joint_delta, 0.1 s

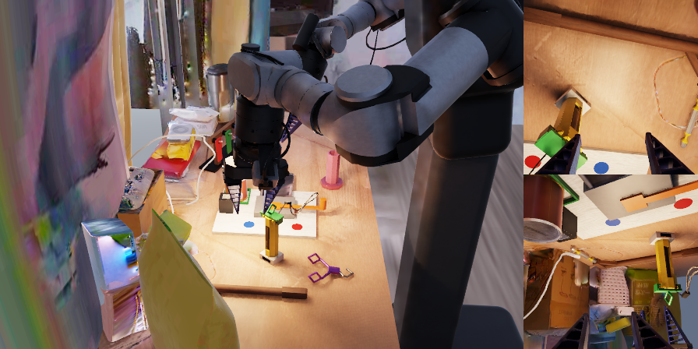R joints -25 -64 41 -121 -70 32 70, 350 -64 170, 33 67 -67, -90 44 0, 33. L joints -58 57 -51 -104 65 93 -69, 386 220 152, 8 13 -99, 97 21 10, 51. Camera 296 1116 759, 7 -86 -51, -100 -7 0

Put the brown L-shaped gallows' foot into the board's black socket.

R500500500500500500500501 L503474499539463513365494
